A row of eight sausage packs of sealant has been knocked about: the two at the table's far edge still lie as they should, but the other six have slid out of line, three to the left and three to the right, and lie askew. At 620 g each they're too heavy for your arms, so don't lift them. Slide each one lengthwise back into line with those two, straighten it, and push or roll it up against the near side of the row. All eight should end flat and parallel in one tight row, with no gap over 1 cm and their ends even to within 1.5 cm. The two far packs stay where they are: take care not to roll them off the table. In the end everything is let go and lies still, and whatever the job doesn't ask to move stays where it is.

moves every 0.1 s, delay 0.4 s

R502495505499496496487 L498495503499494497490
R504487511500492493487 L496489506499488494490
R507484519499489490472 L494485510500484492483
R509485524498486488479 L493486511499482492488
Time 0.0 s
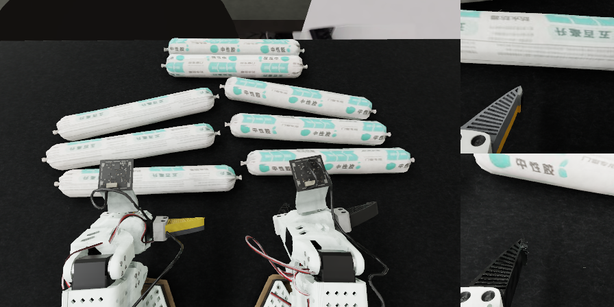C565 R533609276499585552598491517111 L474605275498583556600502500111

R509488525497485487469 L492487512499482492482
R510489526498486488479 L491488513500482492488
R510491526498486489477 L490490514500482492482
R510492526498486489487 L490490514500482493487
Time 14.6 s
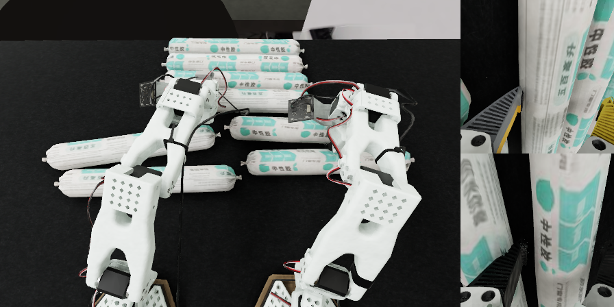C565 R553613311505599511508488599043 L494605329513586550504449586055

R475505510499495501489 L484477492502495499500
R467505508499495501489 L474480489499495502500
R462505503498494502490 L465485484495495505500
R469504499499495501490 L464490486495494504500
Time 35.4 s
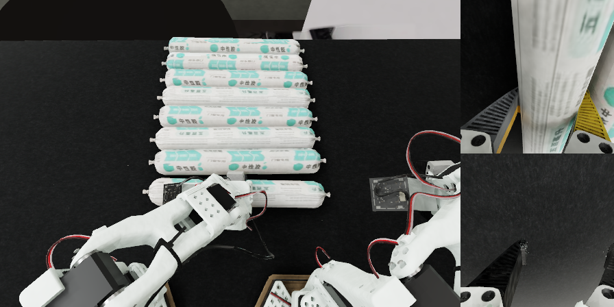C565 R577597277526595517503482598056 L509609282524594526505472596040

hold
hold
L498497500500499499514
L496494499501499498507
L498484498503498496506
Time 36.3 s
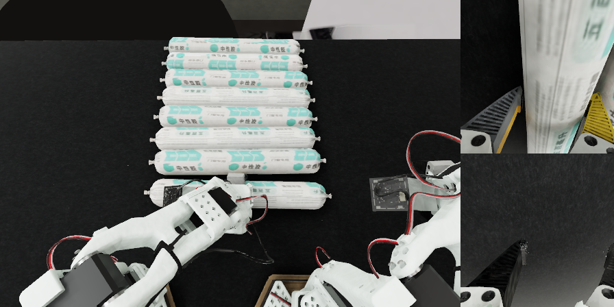C565 R577597277526595517503482598056 L509609280524594525506473596047

L496499528505496500500
L495498521503495499500
L495496515503495498500
L494495514503495498500
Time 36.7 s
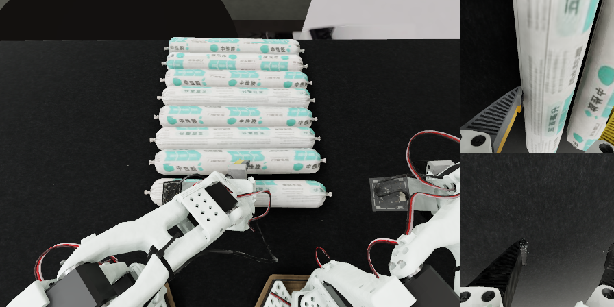C565 R577597277526595517503482598056 L510605282525593526507471596063

L493495513503495498500
L494492503502495497500
L494488492501495496500
L493480493501496496500
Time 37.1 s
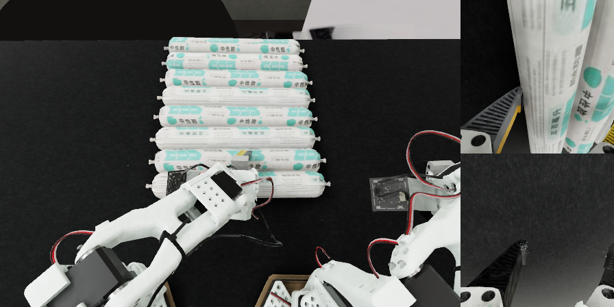C565 R577597277526595517503482598056 L510606285524593527508471595065

L495475496502498497500
L490468497502498498500
L486462497503498498500
L481464500505498498500
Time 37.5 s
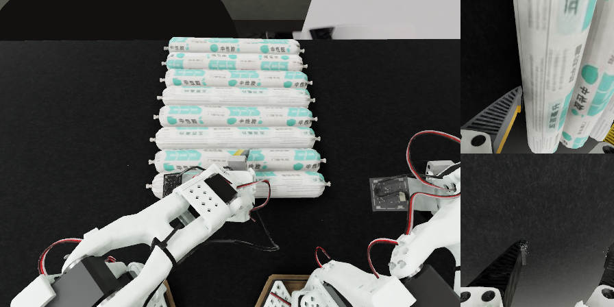C565 R577597277526595517503482598056 L509604284525592529505469595065

L478467502505497499500
L479475504504496500500
L484480504505497499500
L490488503504498499500
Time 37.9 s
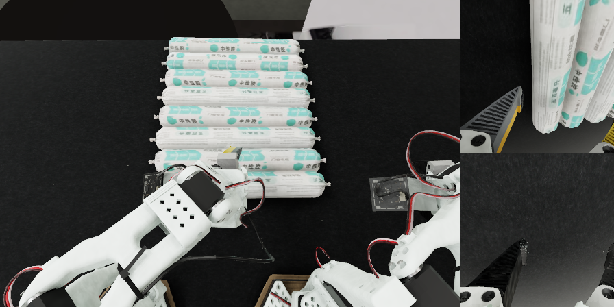C565 R577597277526595517503482598056 L505593280524593528505470595065

L495493503503498499500
L496496503502498499500
L496496504502498499500
L496496504502498499500
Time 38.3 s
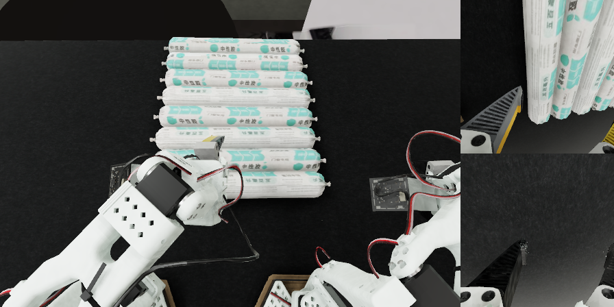C565 R577597277526595517503482598056 L499585280523593531504468595065

L496495503503498498500
L497497502
L498499501
hold
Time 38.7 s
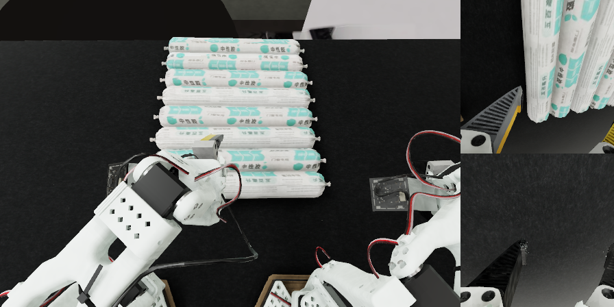C565 R577597277526595517503482598056 L499585280523592531504467594065

hold
hold
hold
hold
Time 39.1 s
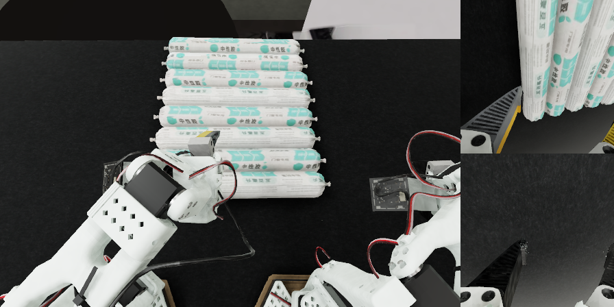C565 R577597277526595517503482598056 L498584281523591533502465594065

hold
hold
hold
hold
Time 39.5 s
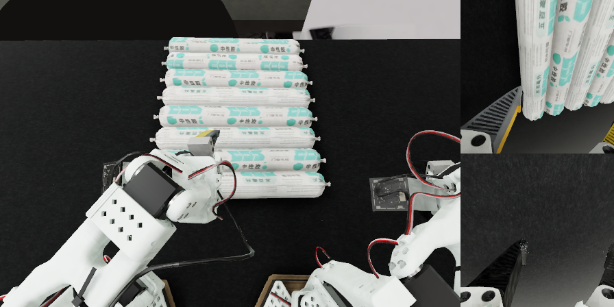C565 R577597277526595517503482598056 L498583281524591534502465594065

hold
hold
hold
hold
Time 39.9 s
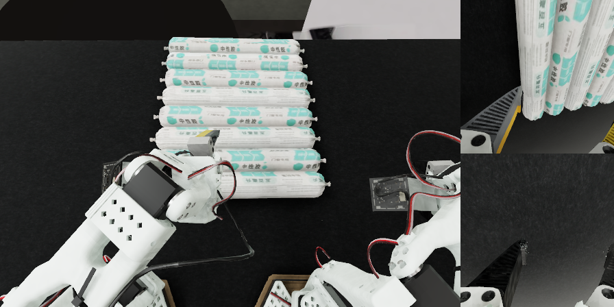C565 R577597277526595517503482598056 L498583281524591534502465594065

hold
hold
hold
hold
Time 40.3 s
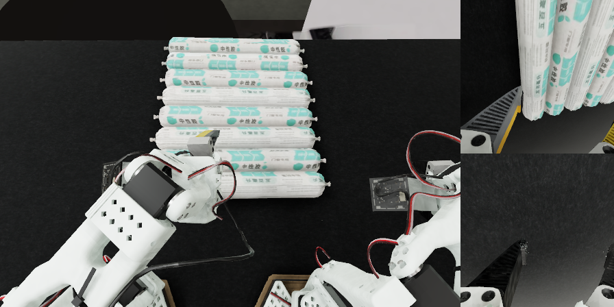C565 R577597277526595517503482598056 L498583281524591534502465594065

done
